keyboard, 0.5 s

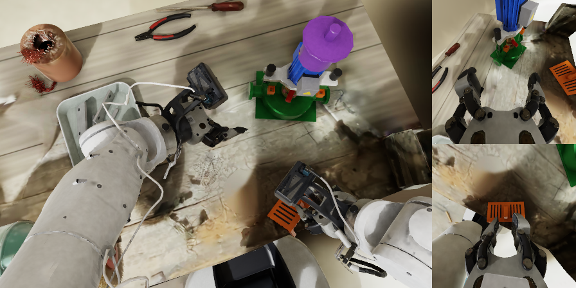R 203 610 16, -30 92 24, 63 0 78, 28. L 48 575 203, 77 41 50, 54 0 -84, 101. Camera 703, 4 98 21, 100 -4 0

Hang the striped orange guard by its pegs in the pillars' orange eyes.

R> a1 f16 w1
